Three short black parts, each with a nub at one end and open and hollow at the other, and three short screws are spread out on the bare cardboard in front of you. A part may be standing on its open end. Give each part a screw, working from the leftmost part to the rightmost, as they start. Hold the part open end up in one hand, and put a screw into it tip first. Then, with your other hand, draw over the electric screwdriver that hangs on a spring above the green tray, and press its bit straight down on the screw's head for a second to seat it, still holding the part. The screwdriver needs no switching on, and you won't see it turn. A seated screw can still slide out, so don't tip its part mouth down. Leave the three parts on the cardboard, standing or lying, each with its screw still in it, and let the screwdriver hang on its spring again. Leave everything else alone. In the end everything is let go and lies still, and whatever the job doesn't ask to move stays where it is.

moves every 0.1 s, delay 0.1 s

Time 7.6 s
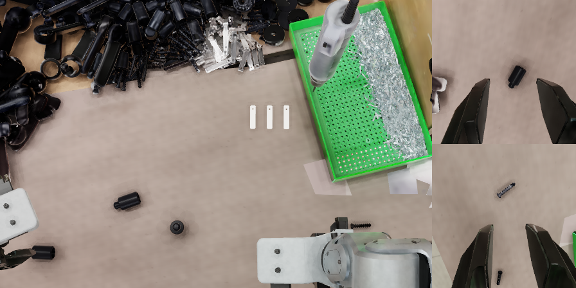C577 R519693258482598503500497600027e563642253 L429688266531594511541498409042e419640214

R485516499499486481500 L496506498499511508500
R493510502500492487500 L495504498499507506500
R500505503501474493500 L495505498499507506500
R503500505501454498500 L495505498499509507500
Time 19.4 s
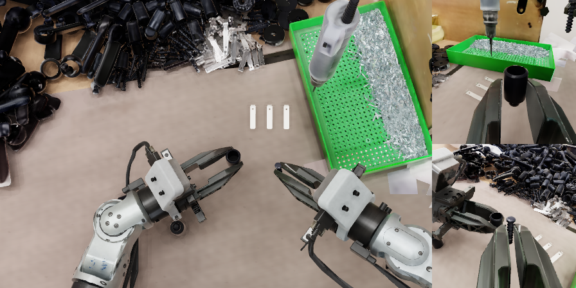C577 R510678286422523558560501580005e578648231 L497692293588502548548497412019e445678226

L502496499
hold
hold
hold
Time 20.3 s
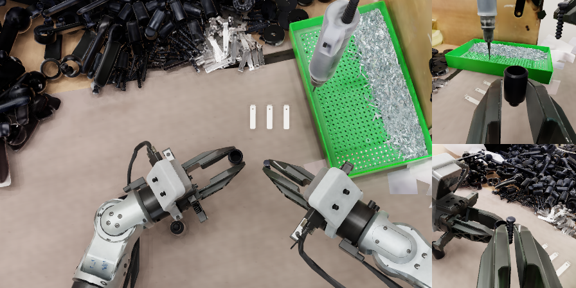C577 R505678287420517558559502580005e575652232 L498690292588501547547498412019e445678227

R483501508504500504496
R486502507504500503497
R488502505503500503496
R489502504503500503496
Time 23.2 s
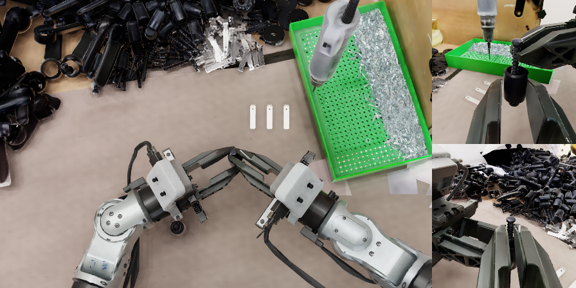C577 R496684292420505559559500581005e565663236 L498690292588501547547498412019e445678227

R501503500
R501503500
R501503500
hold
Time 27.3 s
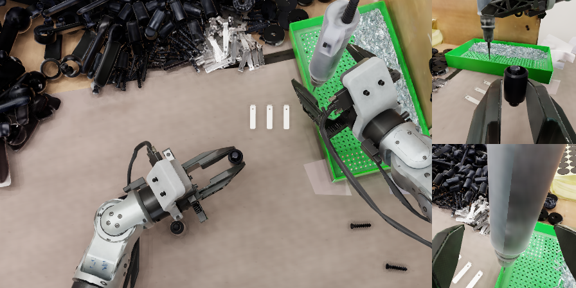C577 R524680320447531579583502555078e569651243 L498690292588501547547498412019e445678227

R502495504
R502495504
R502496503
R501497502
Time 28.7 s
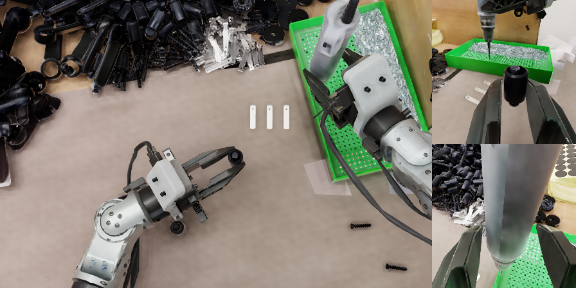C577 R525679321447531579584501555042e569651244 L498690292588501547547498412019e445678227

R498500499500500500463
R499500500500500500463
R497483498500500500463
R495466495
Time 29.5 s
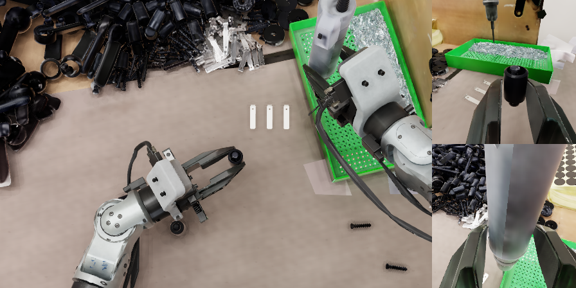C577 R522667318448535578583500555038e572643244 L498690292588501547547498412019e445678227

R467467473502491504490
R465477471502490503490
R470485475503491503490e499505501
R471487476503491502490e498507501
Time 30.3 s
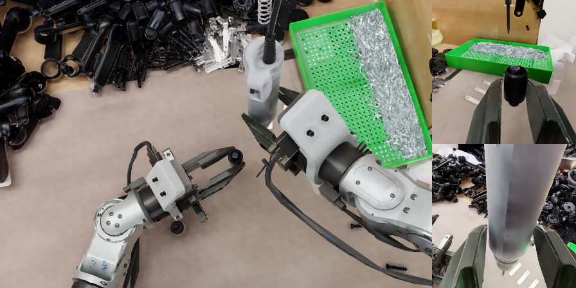C577 R503658300432534566570501572038e572642244 L498690292588501547547498412019e445678227

R483494486501495502490
R485494488501496502490
R488494490502496502490
R489494492502497503490
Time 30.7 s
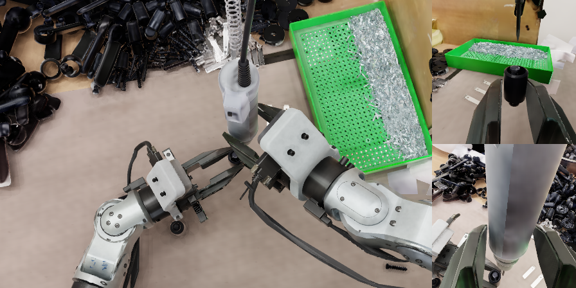C577 R498658295429533562566500575038e571643246 L498690292588501547547498412019e445678227

R492494495501498503490
R494497497501499503490
R497499500
R497501500
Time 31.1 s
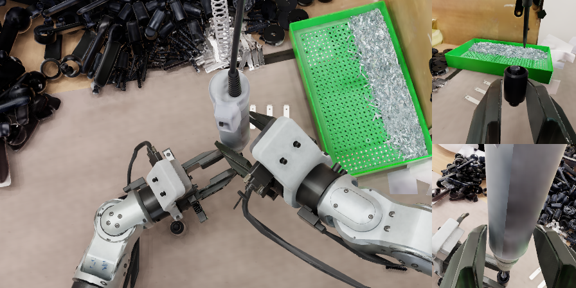C577 R496658293427533560564501577038e570643246 L498690292588501547547498412019e445678227

R498501501502500502490
R498499501
R498496501502500502490
R498495501501500503490
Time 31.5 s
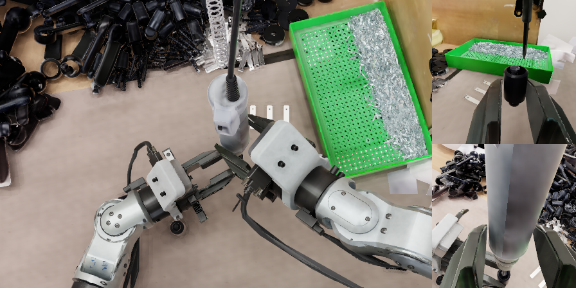C577 R495660293428534560564500577038e570644246 L498690292588501547547498412019e445678227

R498494501501500503490
R498494501501500503490
R498494501501500503490
R498495501
R499497501
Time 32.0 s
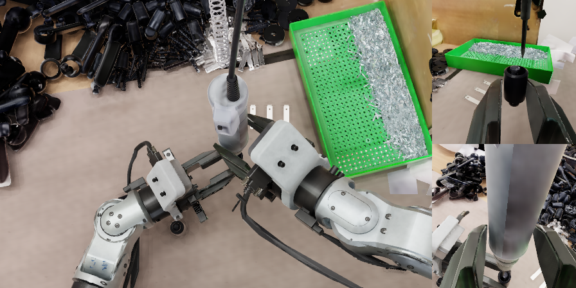C577 R495660293427532560564501577038e570644246 L498690292588501547547498412019e445678227

R500498501
hold
hold
hold
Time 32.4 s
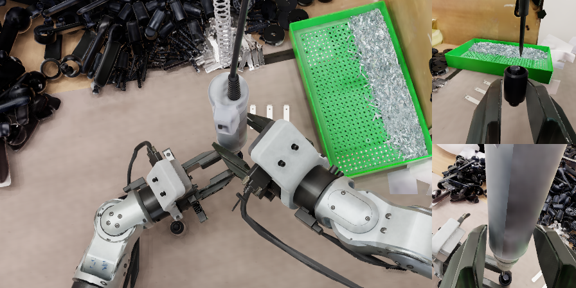C577 R495659293427531560564501577038e570645246 L498690292588501547547498412019e445678227

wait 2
R501502501
R501503503
R501505502
R500507501
R499507499
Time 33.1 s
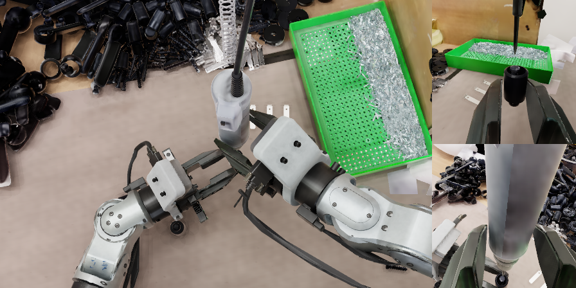C577 R495659294427531561564501577038e570645245 L498690292588501547547498412019e445678227

R499506499
R499504499
R499504498
R499504498
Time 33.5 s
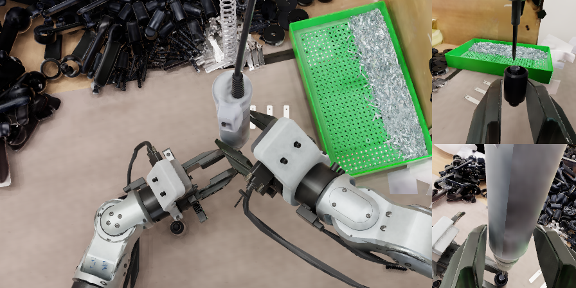C577 R496661294427531561564501576038e570646245 L498690292588501547547498412019e445678227

R499505498
R499505498
R499505498
R499506497
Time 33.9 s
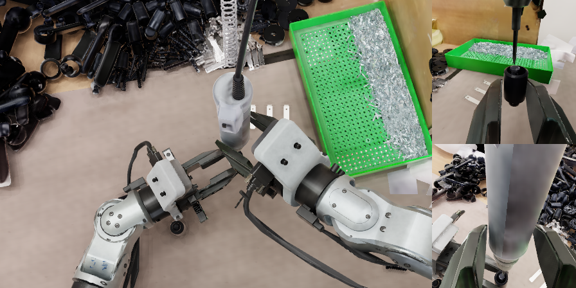C577 R496662294427531561564501576038e570646245 L498690292588501547547498412019e445678227

R499506497
R499507497
R499508496
R499508496
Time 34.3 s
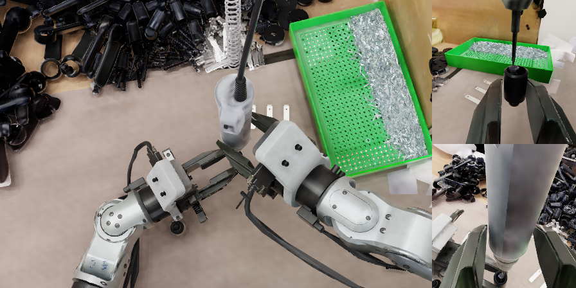C577 R496662294427530562565501576038e570647244 L498691292588501548548498412019e445678226

R499507496
R499507496
R499507496
R499506496
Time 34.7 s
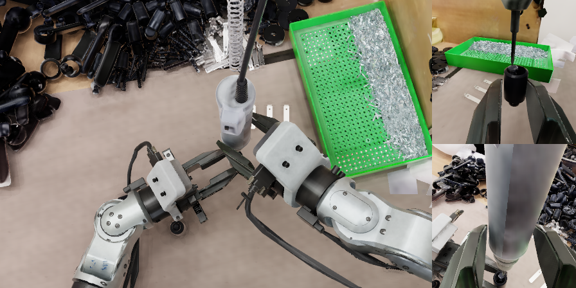C577 R496662294427529562565500576038e570647244 L498691292588502548548498412019e445678226

R499506496
R499506497
R499505497
R499505497
R499504498
R500503499 L500498501
R500503499 L500498501
R501503500 L500498501
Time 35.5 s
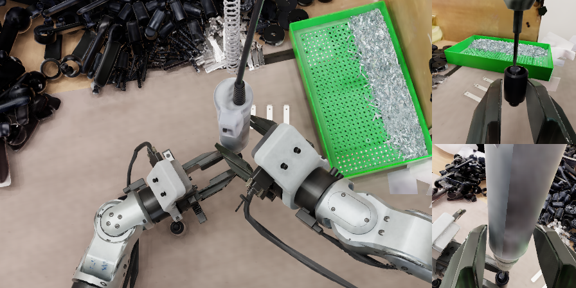C577 R495663294427530561564501577038e570647244 L498692292588503547548497412019e445678226

R500502500 L500497501
L500497501
L500497501
L500497501
L500497501
L500497501
L501498500
L500498500
L500498500
L500498500
L500498500
L501498500
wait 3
R500497500
R500494501
R500490501
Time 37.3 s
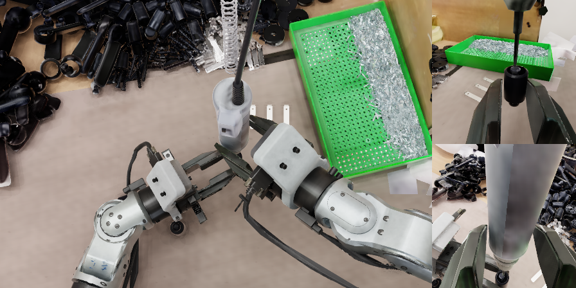C577 R495663294427530561564500577038e570647245 L498691292588502548548497412019e445678226

R500487501
R502484502 L499502500
R503481504 L499504501
R509485511502503502490 L489507502494499508490
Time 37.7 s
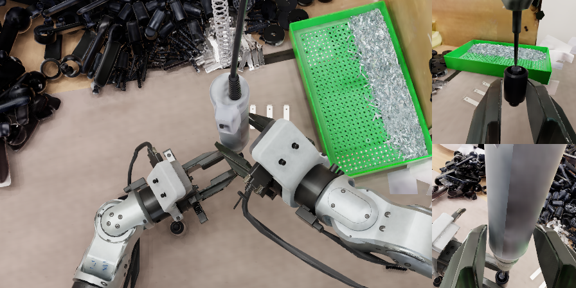C577 R496661294427533560564501577038e570645245 L498690292588500547547499412019e444678227

R515488518503506503490 L480511502490499515490
R521490524504509503490 L474515502486500520490
R521485528506509504490 L474522500483499522490
R520481529507509505490 L472521500483499522490
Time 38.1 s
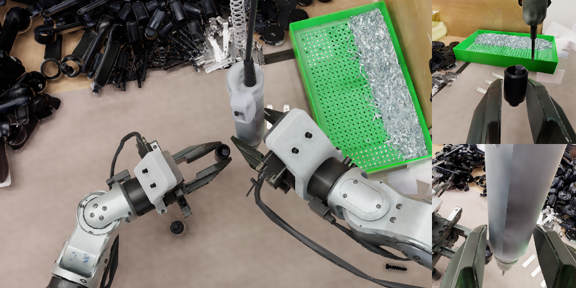C577 R501665297431538562567503574038e571644244 L492689294587515546547502412019e438674228

R521481529508509505490 L470521500483498522490
R522481529508509505490 L468521500483498522490
R522481529508509504490 L467522500483497522490
R521480529508508504490 L466522500483497523490
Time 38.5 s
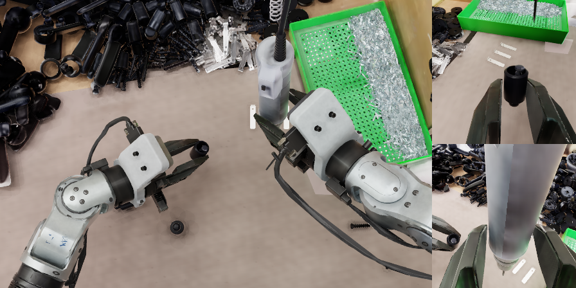C577 R508666304436538567573503568038e572644243 L484691295581541543546501411019e432667232

R522480529508509504490 L466522498483497523490
R522480529508509504490 L464522497483497523490
R522480529509509504490 L462522497483497523490
R519483526509507504490e498506500 L460522498483496524490
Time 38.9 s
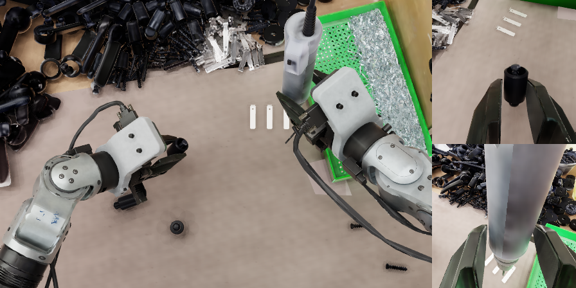C577 R515668310442539572579503562038e572645243 L477694296569563535545501411019e429660237

R517485524509506504490 L456524499483495525490
R514488521509505504490 L455523498483494525490
R513489520509505503490 L454522498484494526490
R509490517509503503490 L453520498484493526490
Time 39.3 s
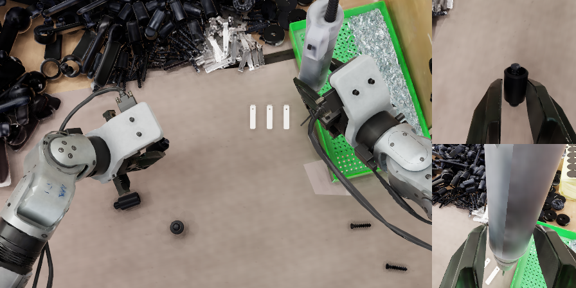C577 R521672315446538575582503557038e571648243 L469697297553581524543499410019e430654244

R507491515509502503490 L452519498485493526490
R505494513508502503490 L452519498485493526490
R504493512508502503490 L455519498486493524490
R503487510508501503490 L464516497489493518490
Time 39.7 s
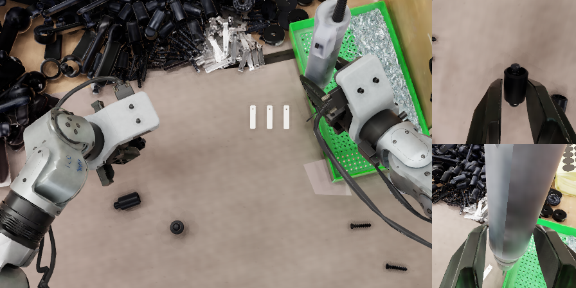C577 R523677317447538576583503556038e570650243 L460700298530594513543499410019e433650250

R503486510508501502490 L469517496491493515490
R502486510508501502490 L474517497493493513490
R502488510508501502490 L477516498494494513490
R503488509507501502490 L478512498496494511490
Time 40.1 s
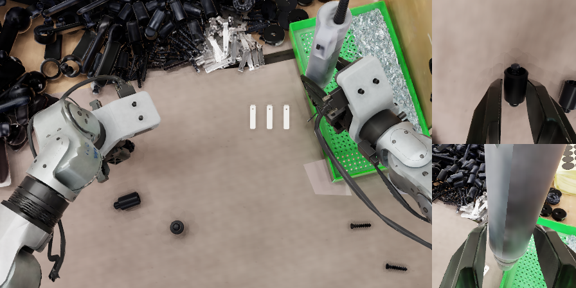C577 R523679318447536577583503556038e569652243 L455705298518598505543497410019e436650254

R503490508506501502490 L480510499497494509490
R503492507505501502490 L481509499498493508490
R503494506505501501490 L482509499498493508490
R504496505504501501490 L482508499498494508490
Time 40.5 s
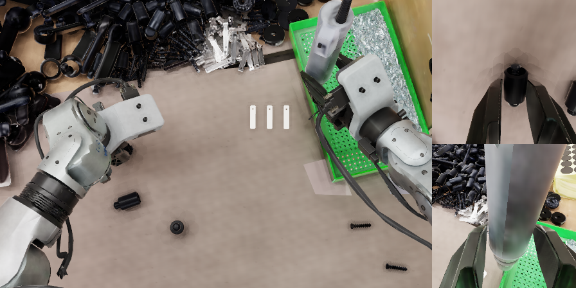C577 R523679320447533578583502556038e568653243 L454708297512599502543497410019e438651255

R504497505503501500490 L482508499498494508490
R504498505503501500490 L483507500498494507490
R504498504 L483505500499494506490
R504497503 L483503500499494506490
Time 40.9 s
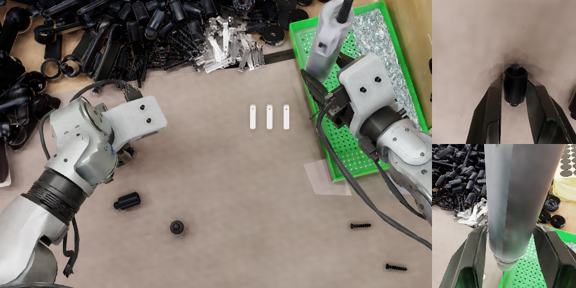C577 R523679320446531578583502556038e568653243 L454710297510600501544496410019e440652256

R504498502 L484503499499495505490
R504498502 L483503498499495505490
R504497502 L484503498499495505490
R504498502 L484503498499494505490
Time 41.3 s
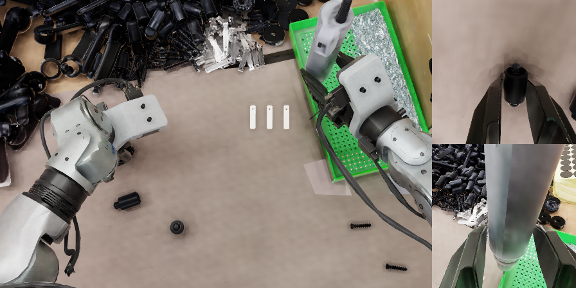C577 R523679320446530578582501557038e568653243 L454710298509600501544496410019e440652256

R503498502 L485503498499494505490
R502497502 L489503498499496504490
R501496502 L493502498499498502490
R500496501 L495502498
